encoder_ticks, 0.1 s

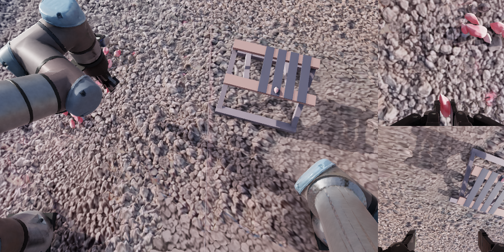R joints 44 -125 110 -94 -70 -42, 380 -539 418, 47 2 -88, -2 100 1, 87. L joints 48 -80 115 -124 -90 -3, 457 242 106, 0 0 -100, 61 79 0, 16. Camera 66 -5 764, 34 -2 -94, -3 -100 1
2552,626,3294,981,1256,1569,87,2595,1137,3355,632,1024,2009,16

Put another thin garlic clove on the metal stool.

2552,626,3294,981,1256,1569,88,2535,1236,3173,716,1024,1943,0
